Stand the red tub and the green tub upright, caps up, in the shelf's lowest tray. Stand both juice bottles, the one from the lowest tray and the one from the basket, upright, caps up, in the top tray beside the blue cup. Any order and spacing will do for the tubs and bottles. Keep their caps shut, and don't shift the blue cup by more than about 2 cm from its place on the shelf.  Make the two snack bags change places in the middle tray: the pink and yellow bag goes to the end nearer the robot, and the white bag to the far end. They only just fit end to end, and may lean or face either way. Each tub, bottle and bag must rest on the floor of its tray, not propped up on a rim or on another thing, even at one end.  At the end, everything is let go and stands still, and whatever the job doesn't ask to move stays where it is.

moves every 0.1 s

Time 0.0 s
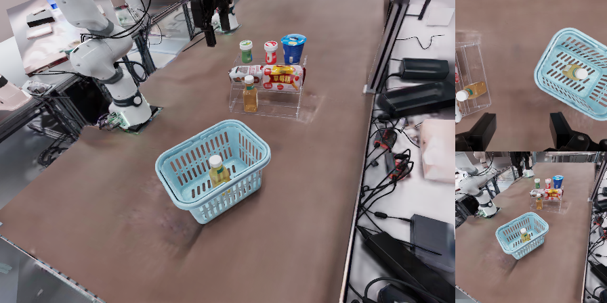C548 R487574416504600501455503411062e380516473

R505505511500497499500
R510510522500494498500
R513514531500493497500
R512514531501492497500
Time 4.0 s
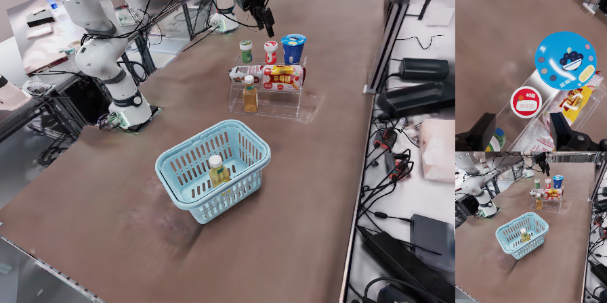C548 R528615508527596512538501408062e395520481

hold
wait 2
R503513501
R506525502
R508534503
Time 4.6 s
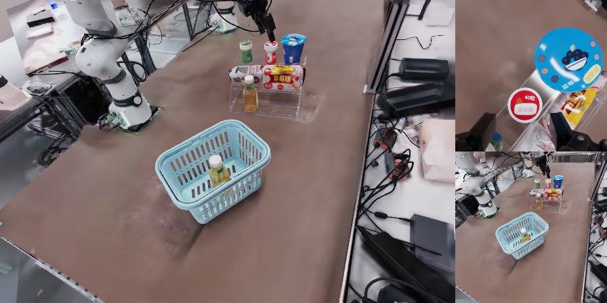C548 R529619508526596512538501408062e397520481

R508531503
R508527503
R508527504
R505516503500500500460
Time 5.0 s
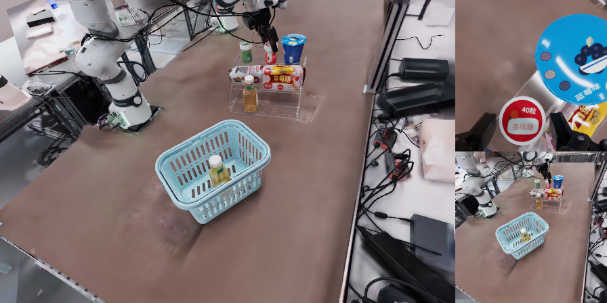C548 R532632510526596512538501408062e405524480

R502504501500500500460
R500495500499500500460
R499498500499500500460
R499500500500500500460
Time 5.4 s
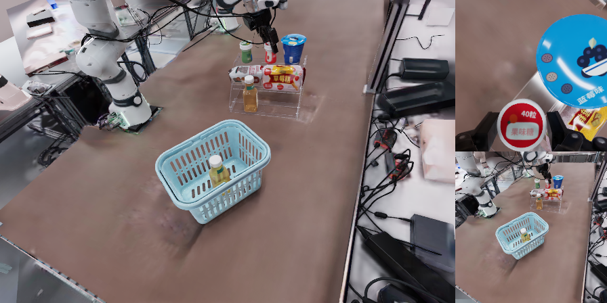C548 R533633510527596511538500408055e406524480

R500500499500500500460
hold
hold
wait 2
R500485500
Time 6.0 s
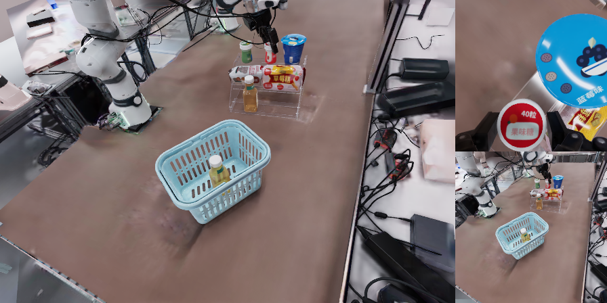C548 R533632510527596511539500408055e405524480

R500471500
R498465500
R498472501
R499489501
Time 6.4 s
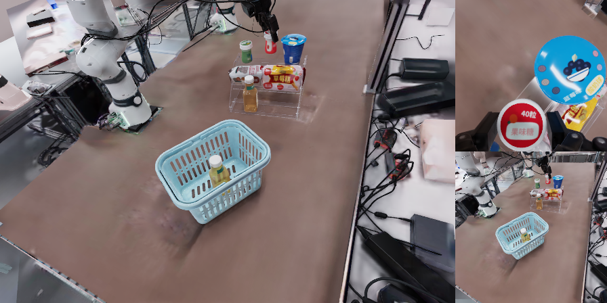C548 R533621510527596511538499408055e401522481

R500498500
hold
hold
hold
hold
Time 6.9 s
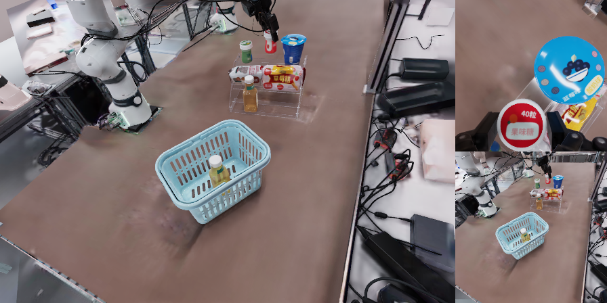C548 R533620510527596511538500408055e401522480

R498499488501496500490
R496497475500493500490
R494496464500491500490
R493495466500490501490
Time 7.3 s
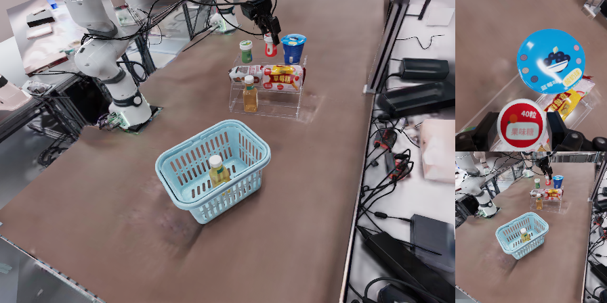C548 R532619499526596514548500412055e399521478

R496497467501490501490
R498498464500490501490
R501500465500489500490
R502501467501489500490
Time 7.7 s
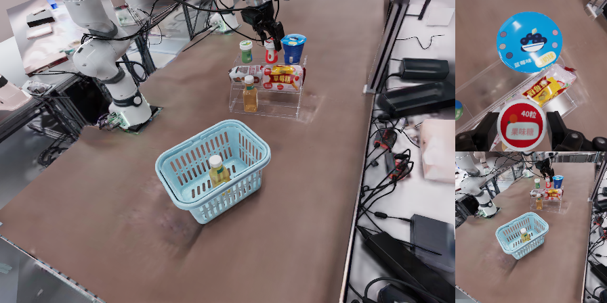C548 R531619485523596517561500421055e399521475

R504501466501490500490
R503501465500490501490
R503501467500490501490
R503508469501489500490
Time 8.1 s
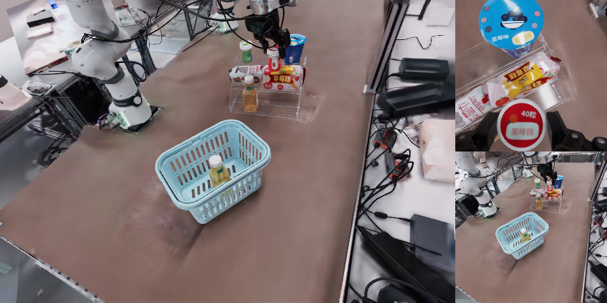C548 R532620470520596521572500431055e403523471

R504514470501488500490
R504526484500489500490
R504532496500490500490
R502535505500492500490
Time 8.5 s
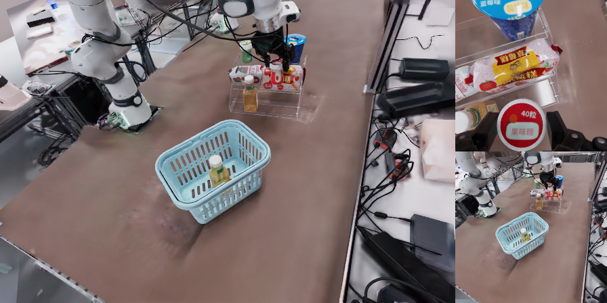C548 R533629464517596524581501442055e408527466

R502535505500493500490
R502534505500493500490
R503535506499494500490
R502536505499495500490
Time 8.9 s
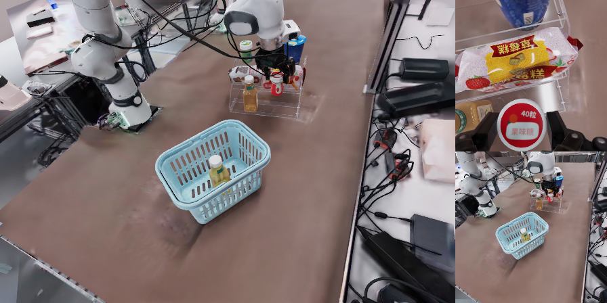C548 R534646467514596526587501451055e415532463

R502535506500495500490
R502534506
R503530505
R503520505
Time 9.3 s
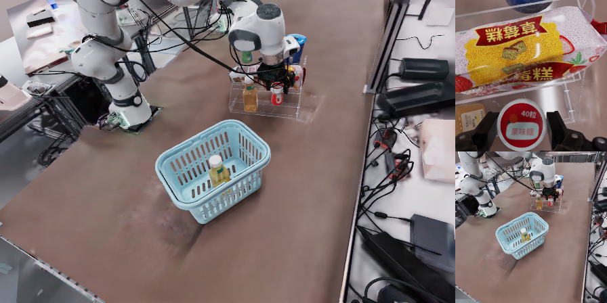C548 R534658469512595527589501454055e420537461

R501516503
R500514501
R500516500
R501510500
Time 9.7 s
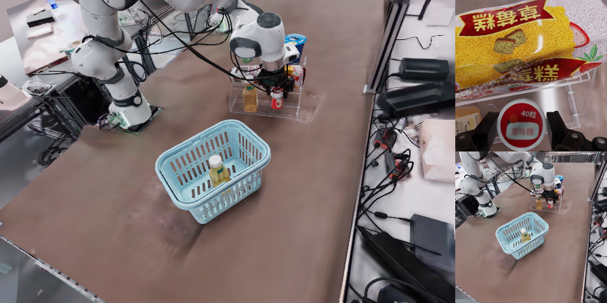C548 R535664470513595527589501454055e423539461

R501506500
R500506500
R500509500
R500510499
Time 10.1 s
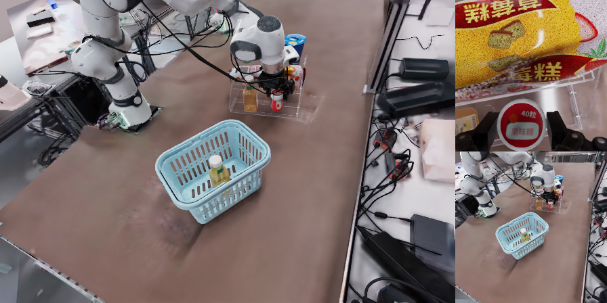C548 R535668470513595527589501454055e424541460

R500508499
R500507500
R500505500
R500503499499500500514
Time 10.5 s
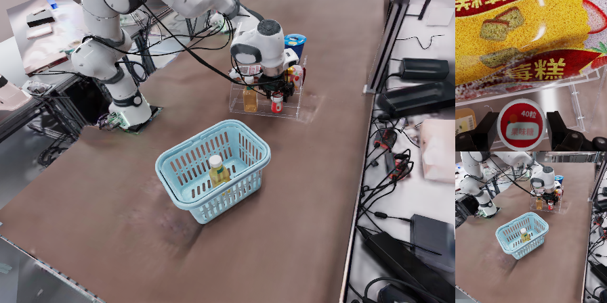C548 R535670470513595527589501454055e425542460

R500501499499500500508
R500501500499500500508
R500500500499500500505
hold
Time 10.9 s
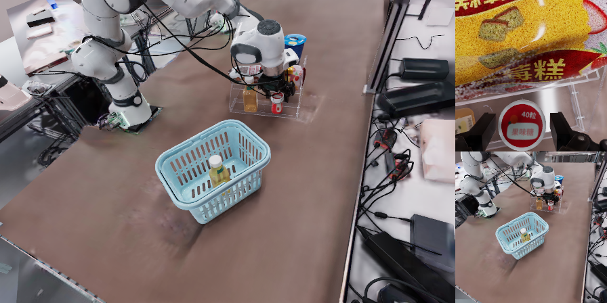C548 R535670470513596526589501454063e425542460

hold
hold
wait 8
R498487496
R496473493
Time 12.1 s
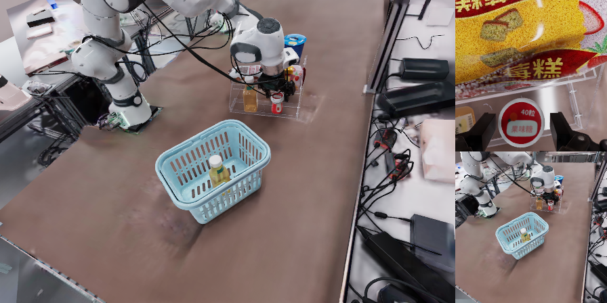C548 R535667469513596525589500454063e424540461

R492458490
R490455490
R489452490
R487449489500500500500
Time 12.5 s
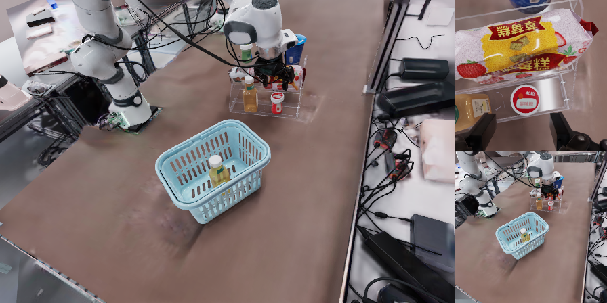C548 R531648464513596525589500453063e414532463

R480449495499500500500
R473454502498500500500
R469472512497500500500
R469484515497500499500
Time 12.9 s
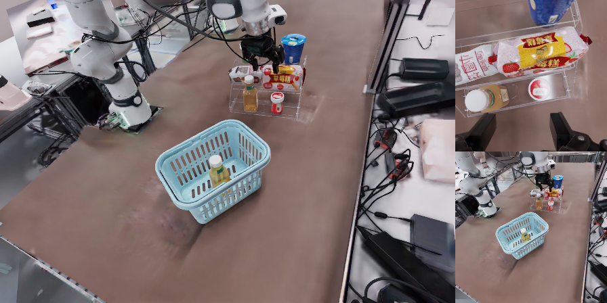C548 R521631465513597521589498454063e400523469

R470497519497500499500
R475500517
R479501516498500500500
R484500512498500500500
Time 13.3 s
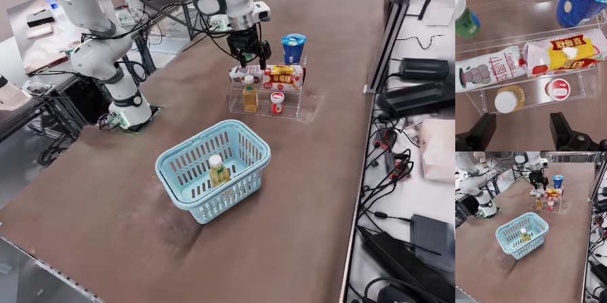C548 R511631472514597517588496454063e391519475

R489500508
R491500507
R492501505499500499500
R492500506
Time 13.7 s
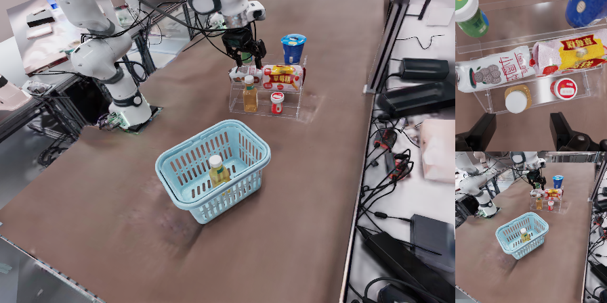C548 R507631474514598516588495454063e388518478

R493500507
R494500505
R495500504499500500500
R494500505
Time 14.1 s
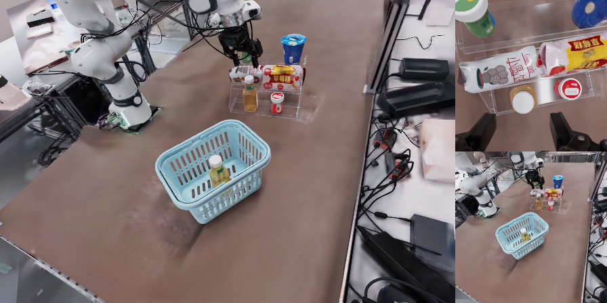C548 R504631476515598515588493454063e385517479

R496500505
R499501502
hold
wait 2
R502513500
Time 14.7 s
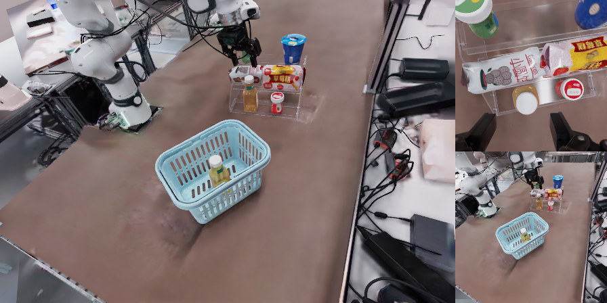C548 R504631477515598514588493454063e384517480

R504526501
R505534502
R505532503
R505527504
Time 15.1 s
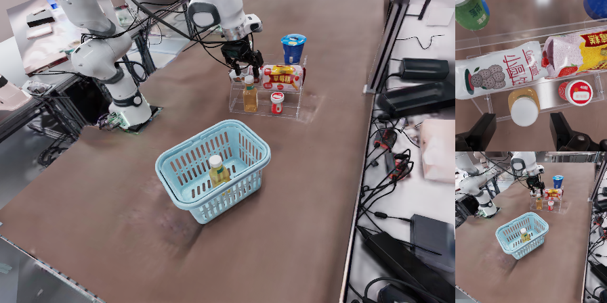C548 R505644477515598514588493454063e391519477

R505527505
R503517503500501500460
R501505501500501500460
R499496500499500500460
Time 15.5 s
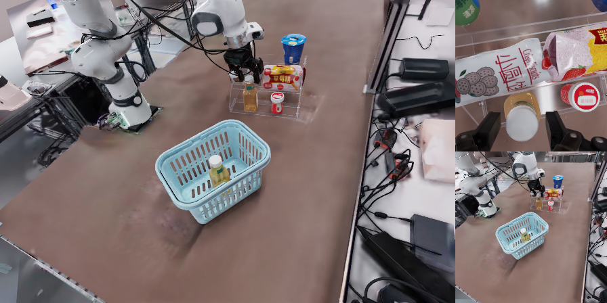C548 R507649478515598514588493453049e395520475

R499498500500499500460
R499500500500500500460
R499500500500500500460
R499501500500500500461
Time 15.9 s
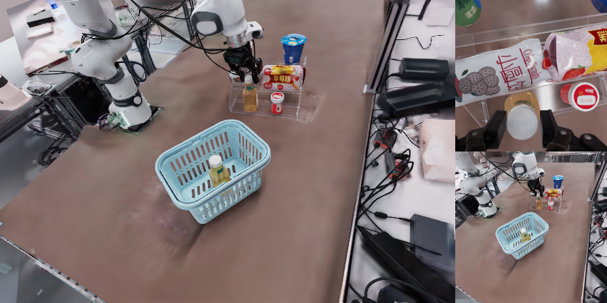C548 R506649478515598514588493453039e395520475

R499501500500500500461
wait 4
R500486500
R499472499
R501462499
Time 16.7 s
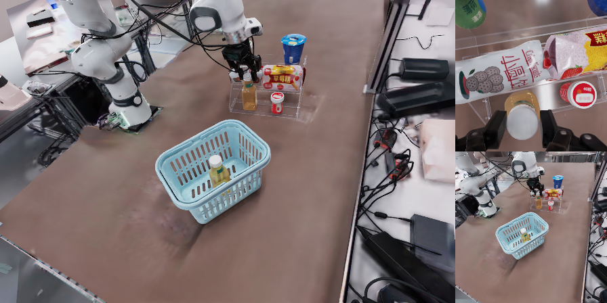C548 R506643478515598514588493453039e392519476

R502463499
R502482500
R503494499
R503497500
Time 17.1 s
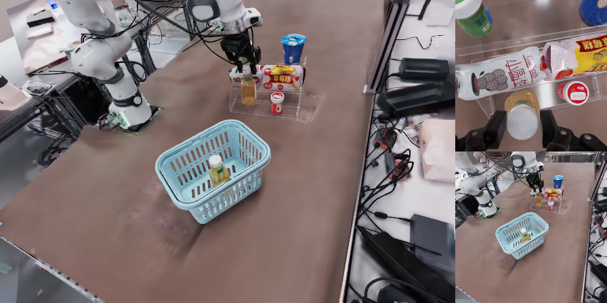C548 R505638478514598514588494453039e388518478

R504496500
R504495499
R503495500
R502496500
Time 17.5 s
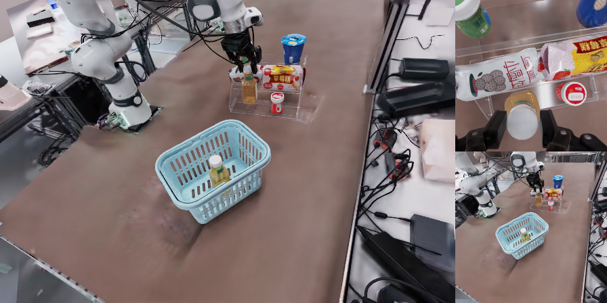C548 R506637478515598514588493453039e388518478

R500498500
hold
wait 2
R502485499
R503471498
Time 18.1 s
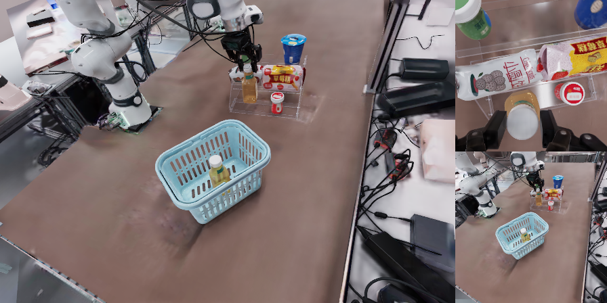C548 R507633478515598514588493453039e387517479

R504451497
R503445496
R504443495
R505444494
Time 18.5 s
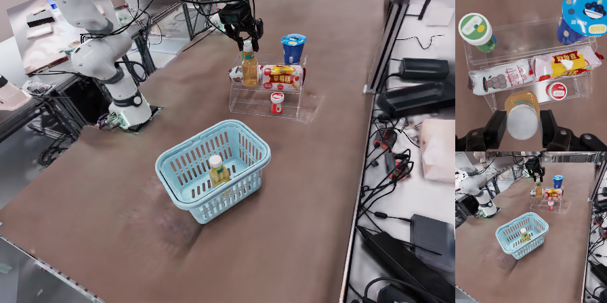C548 R508613476516598514588493453039e381516481

R508451502500499501490
R512457508
R516477520
R520492526
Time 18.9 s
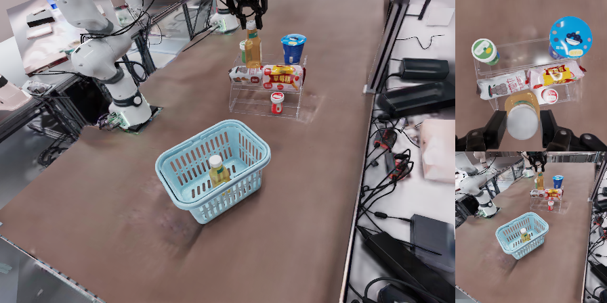C548 R513595482515598515589493454039e383517481

R520504531
R521502530
R521500528
R521501528
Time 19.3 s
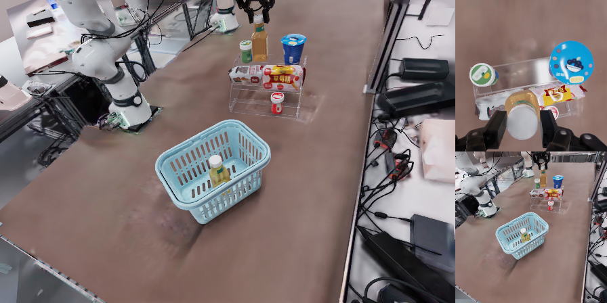C548 R520596493515598515589494454039e389518480

R521502529
R521502530
R520505528
R519509525
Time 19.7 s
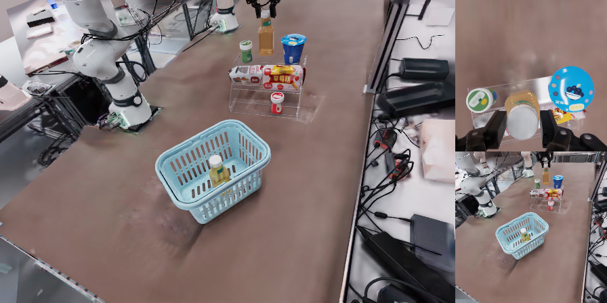C548 R527597506514598515589494454039e398521479

R512508514
R506513505
R502516498
R502521499
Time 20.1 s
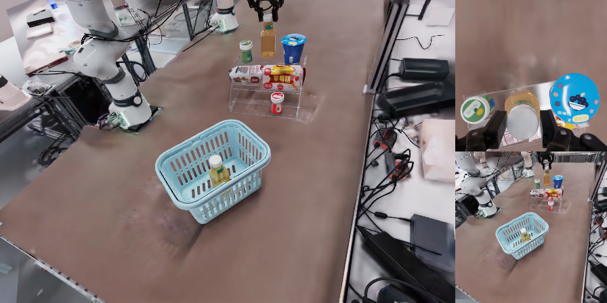C548 R530602509514598515589494454039e401522479

R503513500
R502509500
R501508500
R501510500
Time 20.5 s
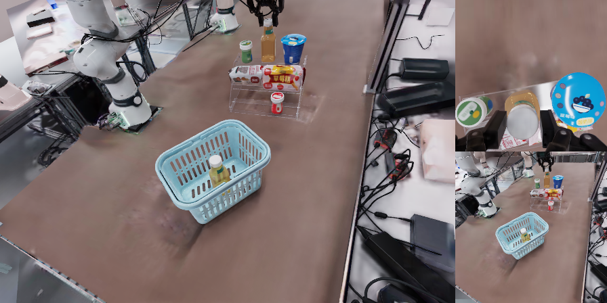C548 R530607509514598515589494454039e402523478

R502509500
R503508500
R502506500
R502506499
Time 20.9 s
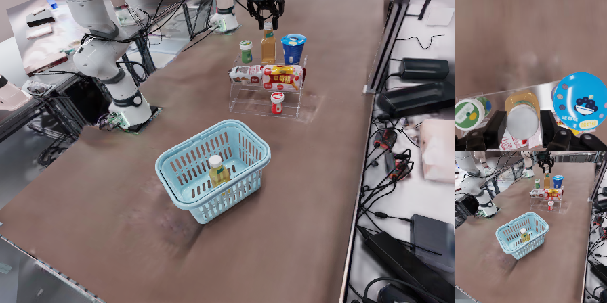C548 R530610509514598515589494454039e403523478

R502506499
R502505499
R502504500500499499524
R502501500500499499524
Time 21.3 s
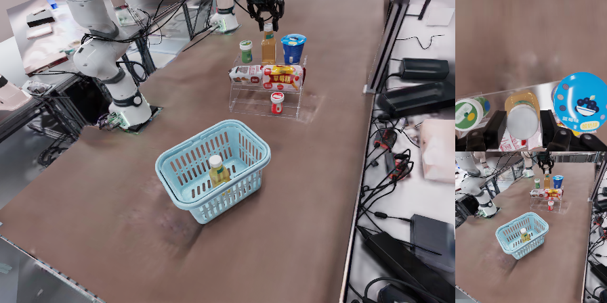C548 R530611509515598515589494455041e403523478

R501500500500500500524
R500501500500500500519
R500503500500500500512
R500503500500500500505
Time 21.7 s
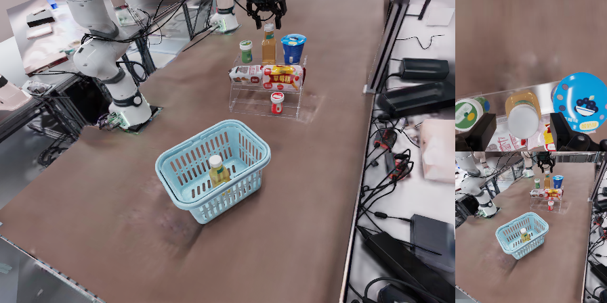C548 R530611509515598515589493455063e403523478

hold
hold
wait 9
R498486498
R496472496
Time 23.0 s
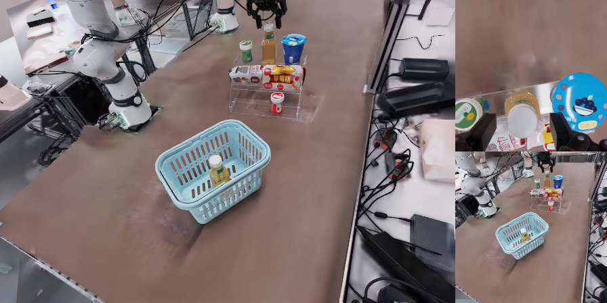C548 R530609509515598514589493455062e401522478

R484469498502500498500
R474478502504500496500
R465496505506501494500
R464503507507501492500
